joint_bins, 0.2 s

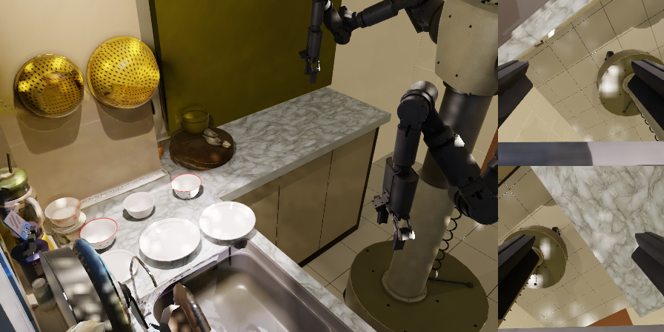R joints -39 54 77 -101 55 138 27, 467 -424 332, 2 0 -100, 0 -100 0, 78. L joints -126 -79 111 -110 -34 140 -39, 454 427 269, -6 1 -100, 2 -100 -2, 78. Torso joints 340. Base. Head 0 41. Camera 867 1103 963, -8 -82 -56, -100 10 0

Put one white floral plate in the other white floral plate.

128 128 128 128 128 128 128 255 128 128 128 128 128 128 128 255 128 135 128 124 128 128
